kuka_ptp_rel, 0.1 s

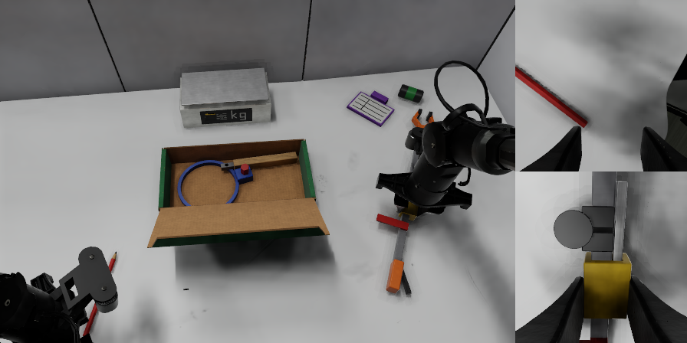R joints -1 108 -59 -3 40 24, 330 -312 27, 9 -4 -100, -38 -92 1, 28. L joints -18 73 -25 -7 42 47, 159 216 71, 4 -12 -99, -91 -41 1, 39. Camera 12 -8 677, 54 -6 -84, -10 -99 0

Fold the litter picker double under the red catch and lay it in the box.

R: PTP_REL {A1 -2.63, A2 -2.05, A3 3.45, A4 1.32, A5 -1.40, A6 -10.47}
R: GRIP(16.2)
L: GRIP(39.6)
